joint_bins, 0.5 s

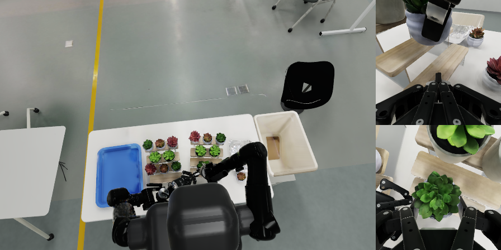R joints 89 -7 -36 105 -29 -16 -43, 288 -76 149, 31 11 -94, 33 -95 0, 61. L joints -27 5 8 -69 -44 -16 -14, 269 -45 68, 45 -79 -41, -87 -49 0, 0. Camera 24 4 1356, 41 0 -91, -4 -100 -1

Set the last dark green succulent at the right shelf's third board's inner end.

138 150 115 106 151 131 147 140 128 128 127 128 128 128 128 0
